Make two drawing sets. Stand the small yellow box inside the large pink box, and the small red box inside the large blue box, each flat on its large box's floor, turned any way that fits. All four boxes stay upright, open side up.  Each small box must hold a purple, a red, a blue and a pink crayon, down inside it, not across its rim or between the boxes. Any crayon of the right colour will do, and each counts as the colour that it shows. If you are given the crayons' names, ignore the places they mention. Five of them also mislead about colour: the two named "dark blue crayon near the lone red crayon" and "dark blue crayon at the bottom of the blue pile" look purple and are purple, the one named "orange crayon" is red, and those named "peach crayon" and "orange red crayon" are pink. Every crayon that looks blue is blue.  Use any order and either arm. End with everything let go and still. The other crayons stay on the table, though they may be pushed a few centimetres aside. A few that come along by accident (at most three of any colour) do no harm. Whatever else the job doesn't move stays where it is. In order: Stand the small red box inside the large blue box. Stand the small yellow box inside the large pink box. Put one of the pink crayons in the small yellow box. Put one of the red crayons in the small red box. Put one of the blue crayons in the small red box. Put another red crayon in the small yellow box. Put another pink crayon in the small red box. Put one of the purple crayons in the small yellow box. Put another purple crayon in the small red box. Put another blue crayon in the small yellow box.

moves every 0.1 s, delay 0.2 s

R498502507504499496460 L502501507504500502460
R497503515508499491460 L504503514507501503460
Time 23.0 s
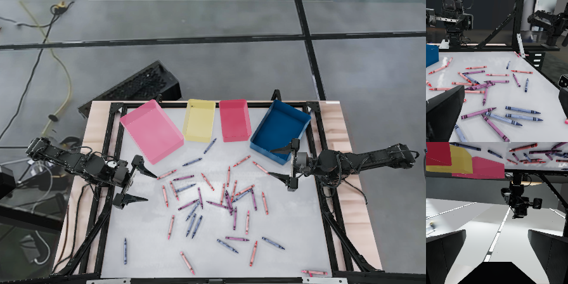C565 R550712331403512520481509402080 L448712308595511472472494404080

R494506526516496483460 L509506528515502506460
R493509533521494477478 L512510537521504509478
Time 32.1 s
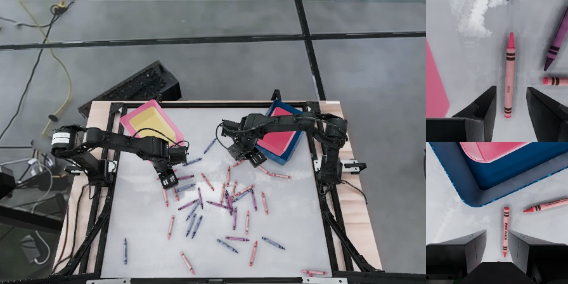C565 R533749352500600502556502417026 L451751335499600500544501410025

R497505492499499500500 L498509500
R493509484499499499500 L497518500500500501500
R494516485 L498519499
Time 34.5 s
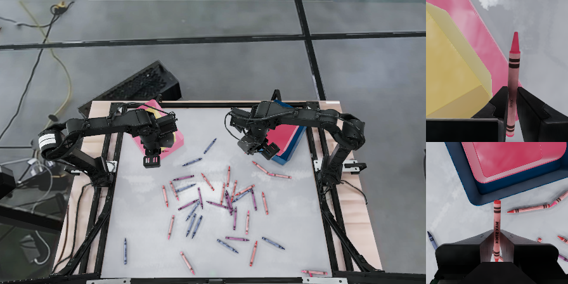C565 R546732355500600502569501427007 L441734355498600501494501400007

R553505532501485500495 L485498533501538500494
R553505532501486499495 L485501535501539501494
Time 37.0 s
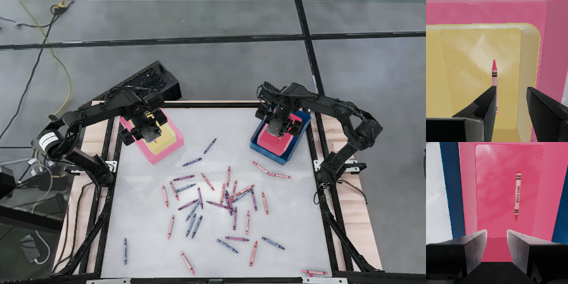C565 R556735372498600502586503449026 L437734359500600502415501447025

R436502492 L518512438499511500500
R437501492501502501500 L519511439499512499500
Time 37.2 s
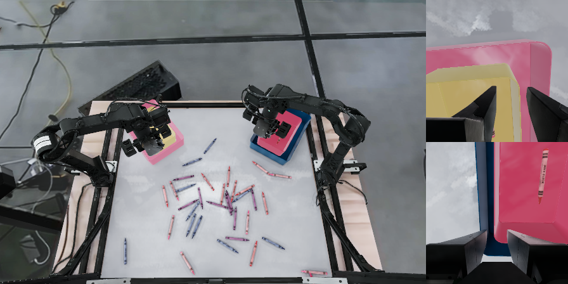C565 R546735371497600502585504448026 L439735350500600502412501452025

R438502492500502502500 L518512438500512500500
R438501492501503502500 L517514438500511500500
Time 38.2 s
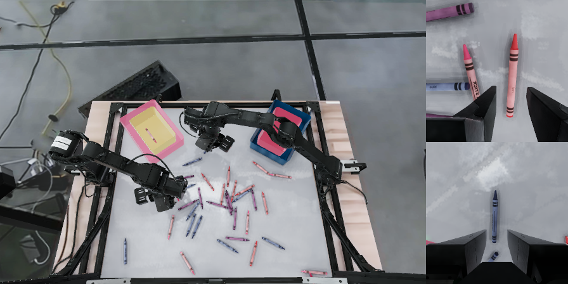C565 R497749364495600505583507444026 L451750311502600502404502471025

hold
hold
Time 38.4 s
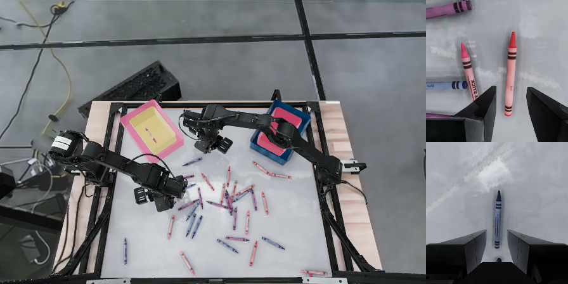C565 R497751365495600505583507444026 L451750311501600502404502471025

hold
hold
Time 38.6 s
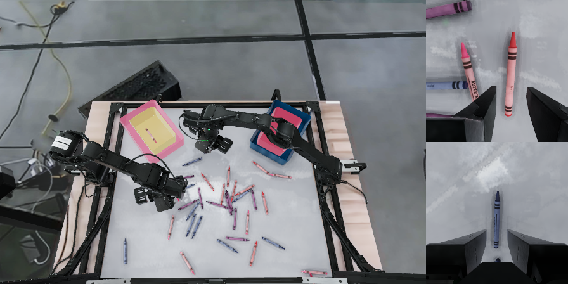C565 R497751365495600505583507444026 L451750311501600502404502471025

R500510500 L500509500
R499519501 L500518501500501500500
R499520501 L499520501
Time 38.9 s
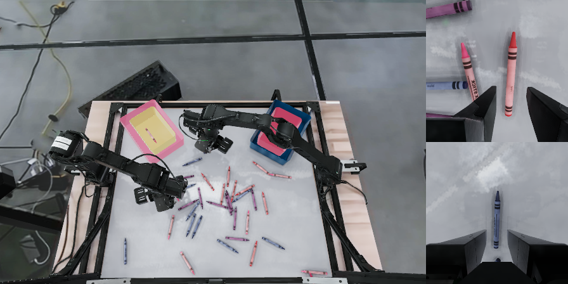C565 R497752365495600505583507444026 L451751311501600502404502472025

R499515500 L500515501
R499508500500501501474 L500508500500500500475
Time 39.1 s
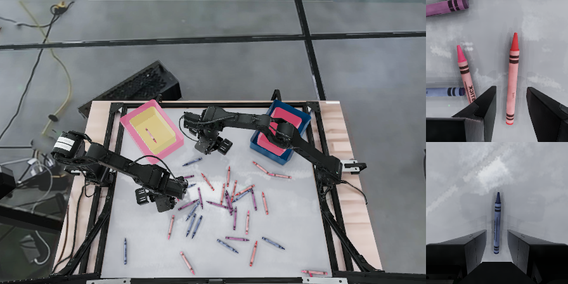C565 R497756365495600505583507444026 L451755311501600502404502473025

R499504500500501501474 L500504500500500500475
R500501500500500500486 L499502500500500500486
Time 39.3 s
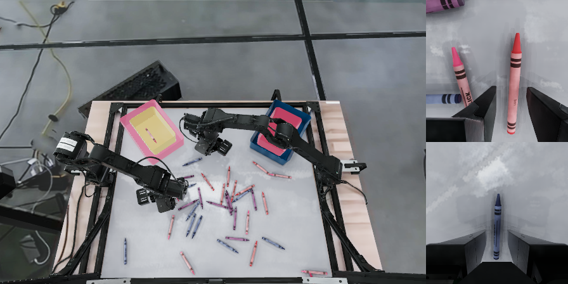C565 R497758365495600505583507444015 L451757311501600502404502472014

R500500500500500500494 L498501500500500501494
R500500500500500500494 L498501500500500501494
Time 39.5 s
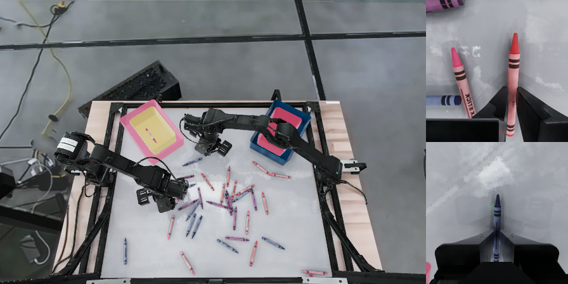C565 R497758365494600505582508444007 L451757311501600502404502472007

R501501500500500500494 L499501500500500500494
hold
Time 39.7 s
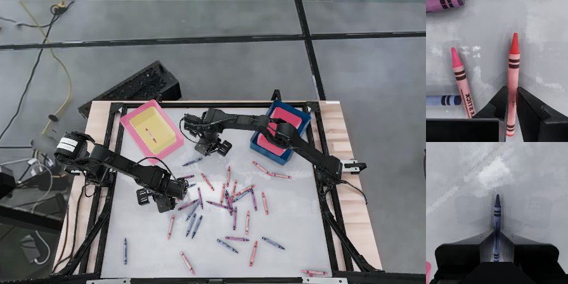C565 R497758365494600505582507444007 L451757311501600502404502472007

hold
hold
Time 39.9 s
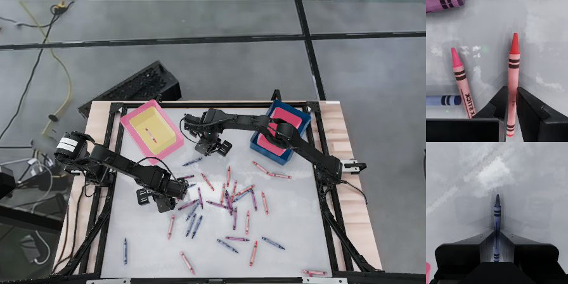C565 R497758365494600505582508444007 L451757311502600502404502472007

hold
hold
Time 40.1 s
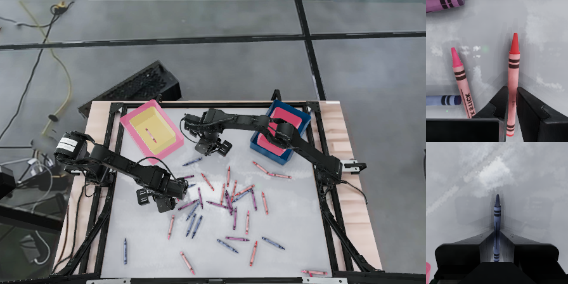C565 R497758365494600505582508443007 L451757311502600502404502472007

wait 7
R507486501 L498485503
R513472501 L497469505
R532467505500499499494 L495455518
R548470507 L492452530
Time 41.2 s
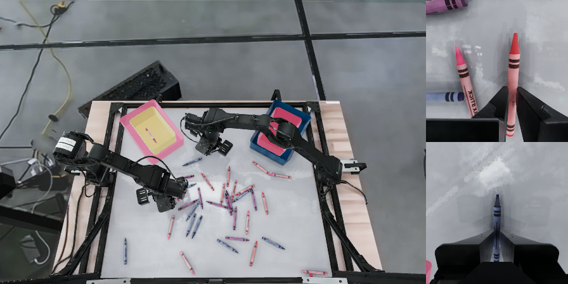C565 R501751365494600505582508443007 L451750313501600502404502472007

R559479509499499498494 L488462546500496500494
R561483508499499499494 L485474556500492500494
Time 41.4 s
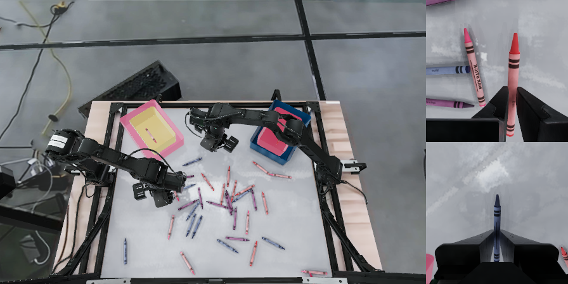C565 R508747367495600505583507444007 L450742318502600502404502472007

R563487508499498498494 L484485562500489500494
R563488509500498498494 L483490562501489500494
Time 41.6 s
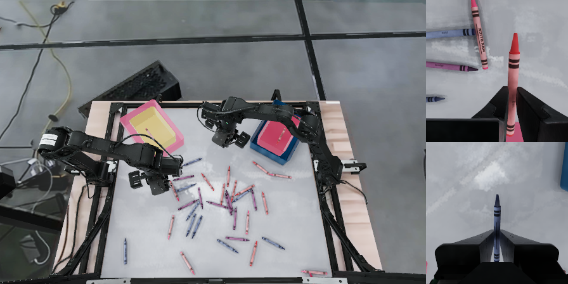C565 R521743368496600504583505444007 L447737329501600502406502467007

R563488508499497498494 L483492563501488500494
R563488508 L484492563500488500494
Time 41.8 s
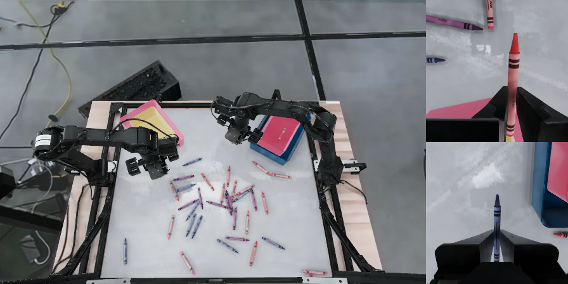C565 R533740370497600503584504446007 L443735342501600502409502460007

R563489509500498499494 L484495564500488500494
R564492509500498498494 L483498563501489500494
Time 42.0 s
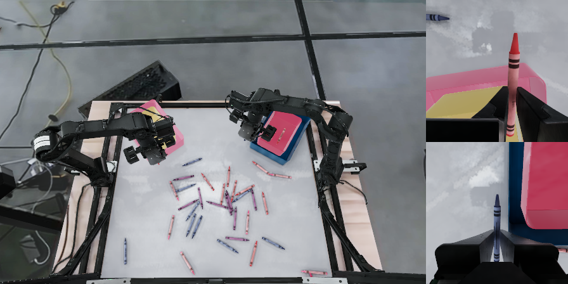C565 R546737372498600502585503447007 L440733354501600502412502452007

R558508508 L485513556500491500494
R552522508499499499494 L487527551500492500494
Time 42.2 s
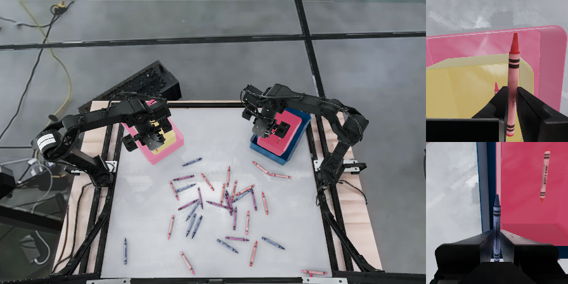C565 R558735373498600502585503448007 L437733367501600502417502445007

R534533506 L492537533500496501494
R519537504 L496539519
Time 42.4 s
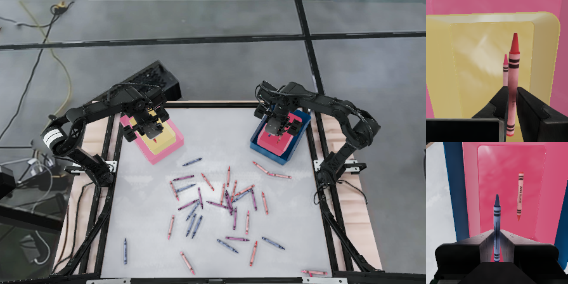C565 R571740375499600501586501449007 L434740379500600502420502440007

R507533501 L499533507
R503526501 L499526504
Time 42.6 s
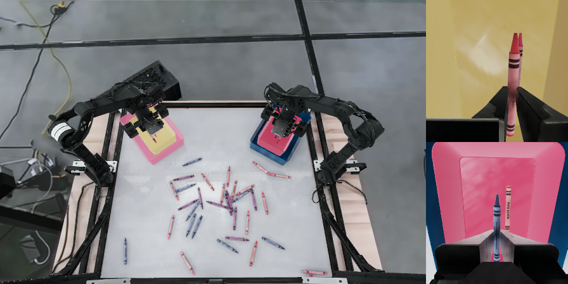C565 R574746375499600501586501449007 L433746382500600502420501440007

R500514501500500500514 L500514500500500500514
R500505501500500500510 L500506500500500500510
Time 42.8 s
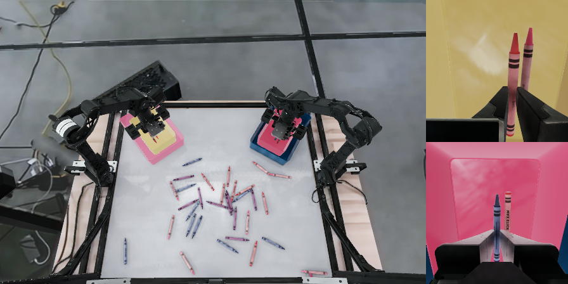C565 R574752376499600501586502449008 L433752383500600503420502440007

R500500501501500500507 L500501500500500500507
R500500500
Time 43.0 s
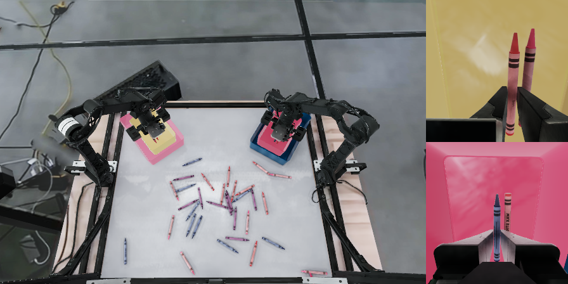C565 R575753375499600501586501449017 L433752383500600502420501440016

hold
hold
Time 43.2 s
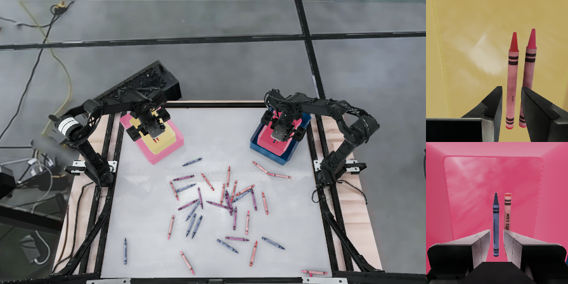C565 R575753375499600501586502449017 L433752383500600503420502440016

hold
hold
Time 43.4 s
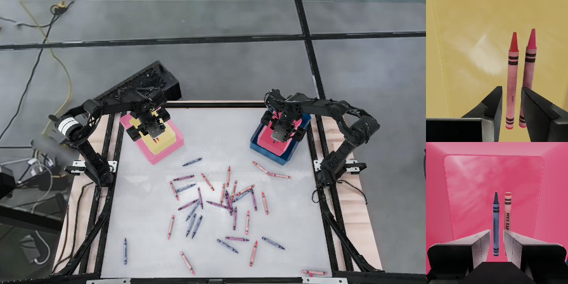C565 R575753375499600501586502449017 L433753383500600502420501440016

R499483499 L501484498
R499467496 L502469495
R493456482499499500510 L513459481500497499510
R488454469499499500510 L522458468500495499510
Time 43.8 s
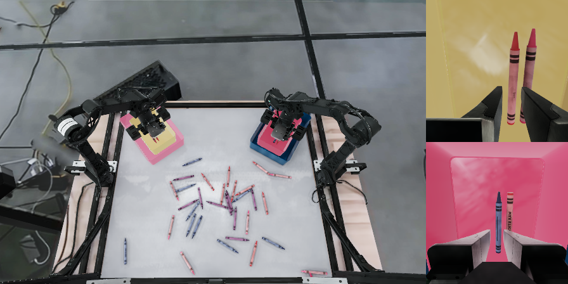C565 R574747375498600502586502449017 L433747382500600502420501440016

R480470453500497500506 L530472458499482499507
R476488444500495500500 L532487453498469499500
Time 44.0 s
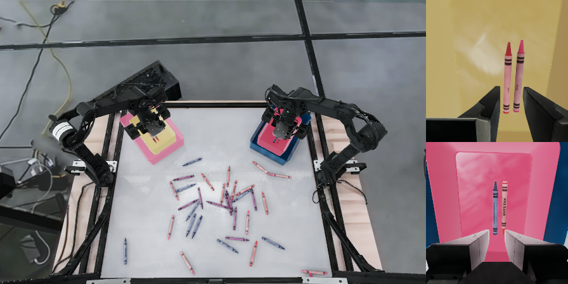C565 R572737369499600501587502450025 L438738376500600503422502438024

R474504440499493500500 L533497454499462499500
R474509440499492501500 L532500456499462499500
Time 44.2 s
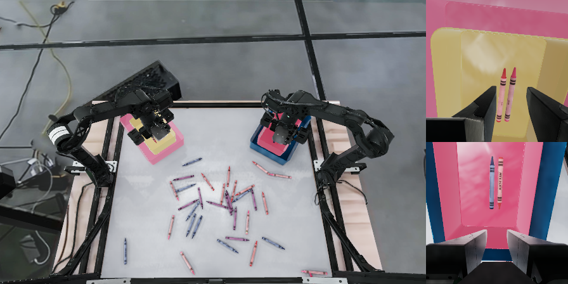C565 R567734358499600501589501454026 L444736367499600502436501423025

R475512439499492500500 L530502458499463499500
R474511440500492501500 L530502458499463499500
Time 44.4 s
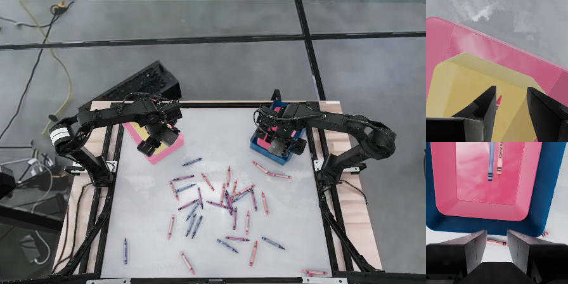C565 R561736343499600501592501460026 L452736356499600502464501407025

R474511440500491500500 L531506456498463499500
R474511440500491500500 L532509454498463499500
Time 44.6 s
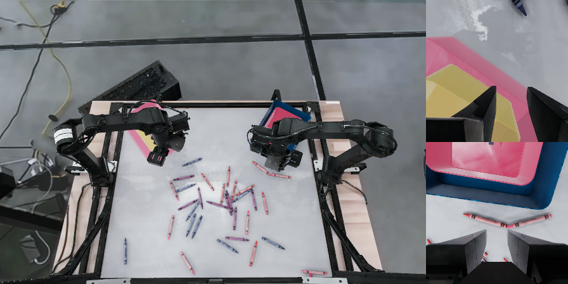C565 R557738334499600501593501464026 L456736350499600502483502402025

R474511440499492500500 L529518460499475500500
R474510440499492500500 L525525465499487500500
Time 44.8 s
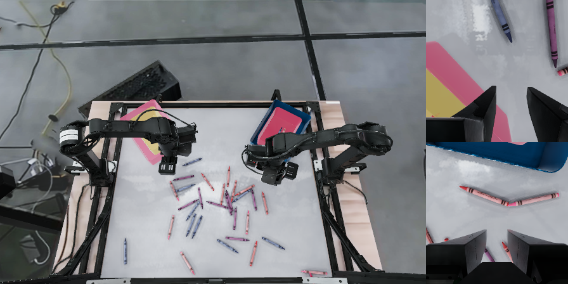C565 R552740322499600501596501471026 L462738341499600501509501400025

R474510440500492500500 L516529479500496500500
R474510440500492500500 L509529489
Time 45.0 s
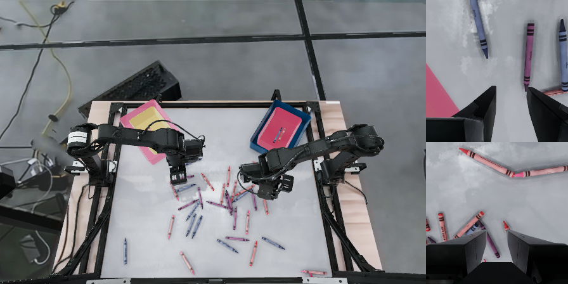C565 R547743310499600501597501476026 L467743334498600501518501402025

R477510446500493500500 L503517497
R479511453500494500500 L500506499
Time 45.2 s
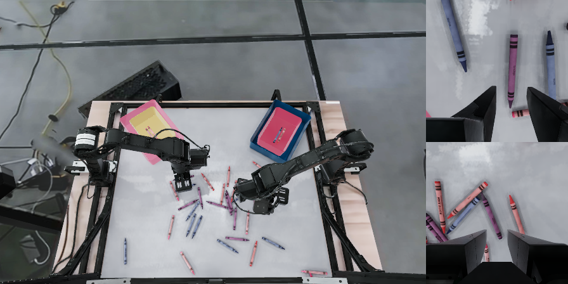C565 R542745298499600501598501482026 L469749331498600501520501402025

R483512464500496500500
R487512471
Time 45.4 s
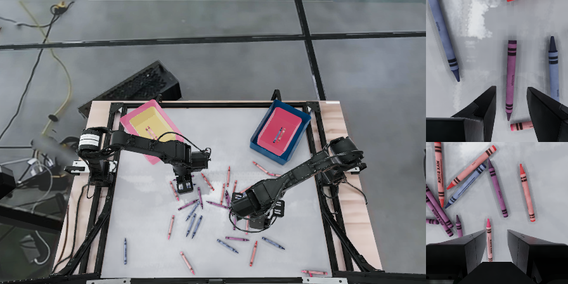C565 R537747288499600501599501486026 L470751331498600501520501402025

R494508486
R498503495
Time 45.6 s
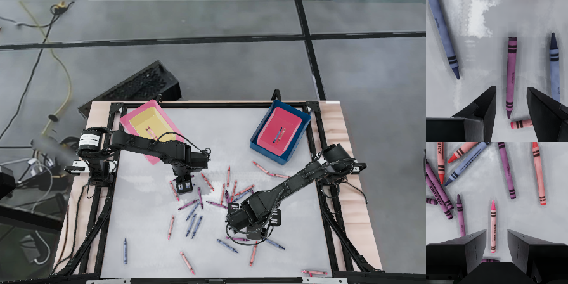C565 R535750283499600501599501488026 L469751331498600501520501402025

hold
hold
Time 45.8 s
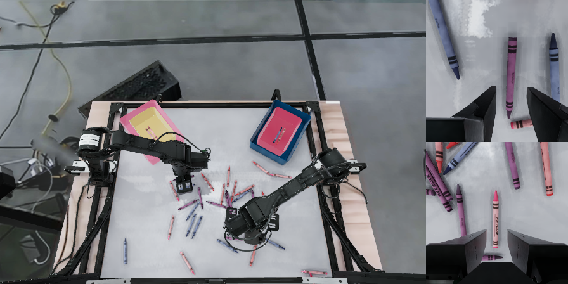C565 R534751281499600501599501487026 L469751331498600501520501402025

hold
hold
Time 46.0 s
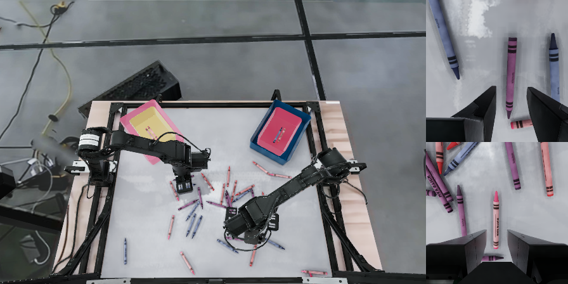C565 R534751281499600501599501487026 L469751331498600501520501402025

R500510500 L501508500
R499519500 L502517500
R499519500 L500519500
R499515501 L500515500
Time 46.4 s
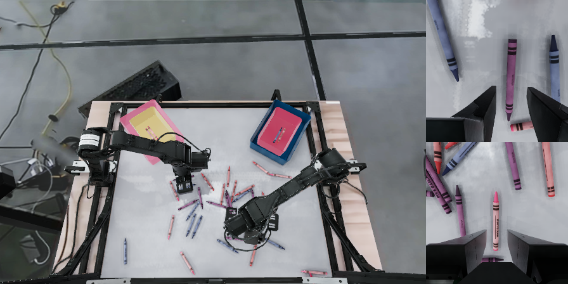C565 R534755281499600501599501487026 L470754331499600501520501402025

R500508500500500500475 L500508500500500500474
R500504500500500500475 L500504500500500500474
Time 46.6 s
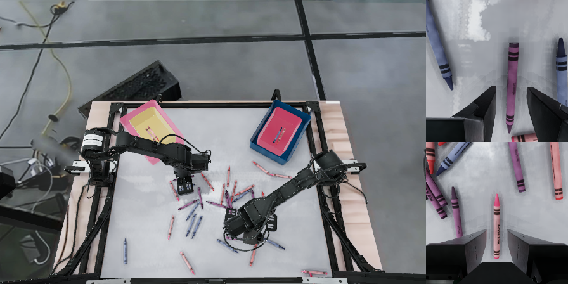C565 R534757281499600501599501487026 L470756331498600501520501402025

R500500500500500500486 L499502500500500500486
R500500500500500500495 L499501500500500500494
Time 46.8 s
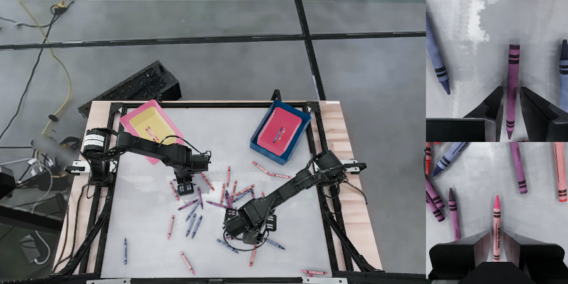C565 R534758281499600501599501487007 L470757331499600501520501402006

R500500500500500500495 L499501500500500500494
R500500500500500500495 L499501500500500501494
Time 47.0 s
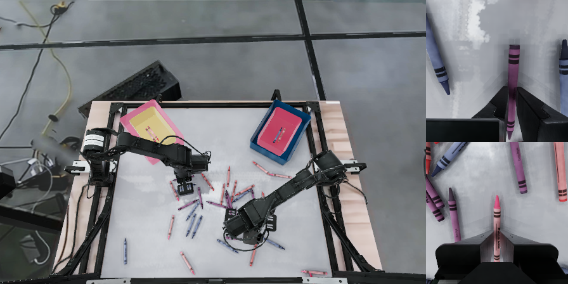C565 R534758281499600501599501487007 L470757331499600501520501402006

hold
R503486508 L498484504
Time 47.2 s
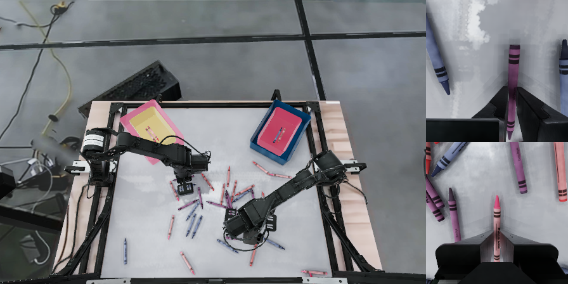C565 R534758281499600501599501487007 L470757331499600501520501402006

R506473515 L495468507
R514469532500502500495 L485457523500506500494
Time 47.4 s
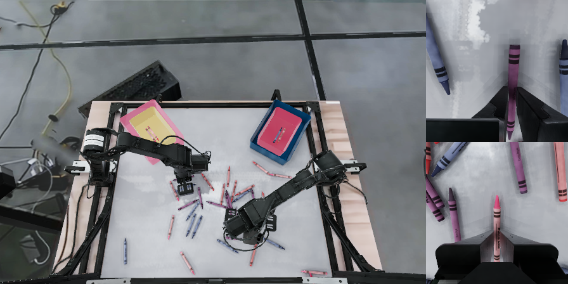C565 R534757282499600501599502487007 L470756331499600501520501402006

R520473547500504500495 L477456536501513499494
R523480557501506500495 L470465549501525500494
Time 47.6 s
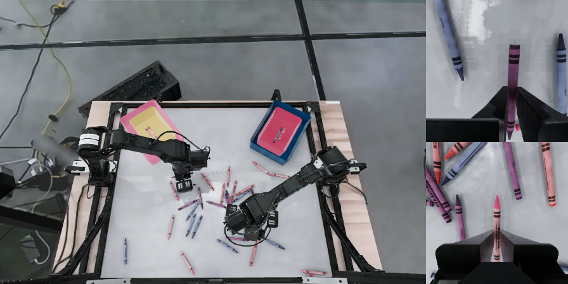C565 R538749290499600501599501485007 L466745337498600501515501401006

R524484558501507500495 L467474553502534500494
R526486559500508500495 L466480554502539500494
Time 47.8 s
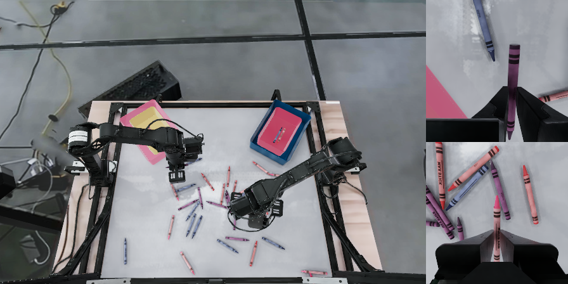C565 R541745299499600502598501482007 L462739344499600501504501400006

R525487559500508500495 L466482553502539501494
R525487560500508500495 L466486553501538501494
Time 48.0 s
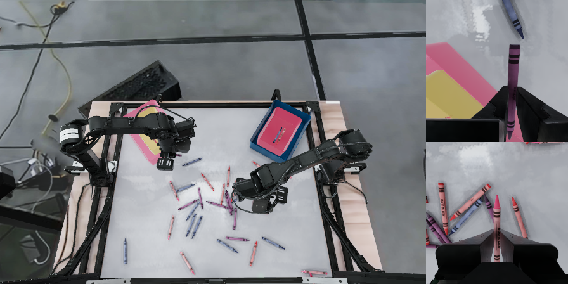C565 R546742311499600502597501476007 L455735355500600502475502403006

R525487559500508500495 L465489555501538501494
R525486559500508500495 L468508550501535501494
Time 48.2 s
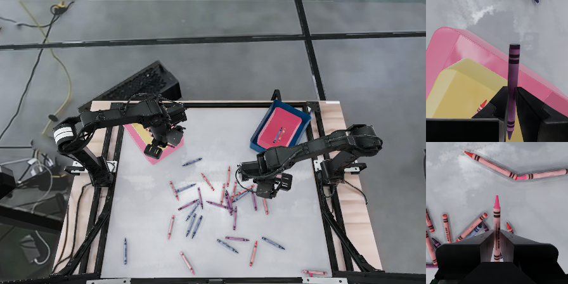C565 R550739323499600502596501471007 L448733365499600502451501413007

R525486559501508500495 L472526545501532501494
R525485559501508500495 L482540529501518501494
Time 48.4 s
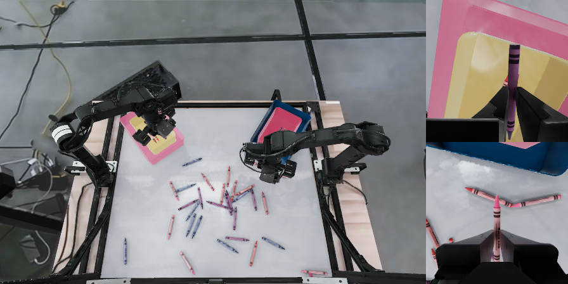C565 R555737335500600502594501465007 L441733376500600502430501429007

R524486559500508500495 L491543515500506500494
R524490559500507500495 L498536504
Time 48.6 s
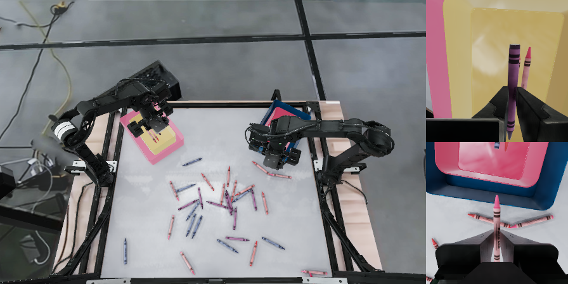C565 R560734347500600502591501460007 L437741383500600502419501442007

R524495560500507500495 L500528502
R521514552501506500495 L501515501501500500514
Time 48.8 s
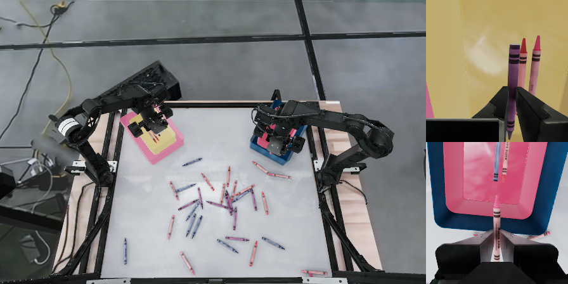C565 R565731359500600502589501455007 L436749384500600502420502440007

R517531544501505500495 L499506499500500500510
R509541526 L500500500500500500508
